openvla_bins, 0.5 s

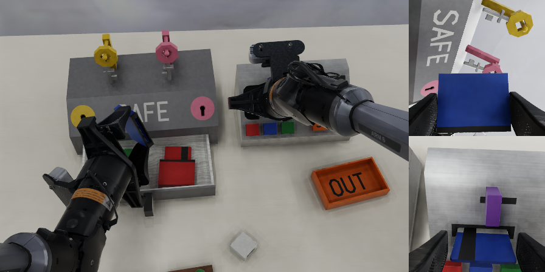R 117 -59 810, -5 -2 100, 100 -6 5, 59. L -110 -6 688, 23 -68 69, -34 -73 -60, 62. Camera 729, 0 -55 -84

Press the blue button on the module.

122 156 129 133 127 126 153 128 128 128 128 128 128 56
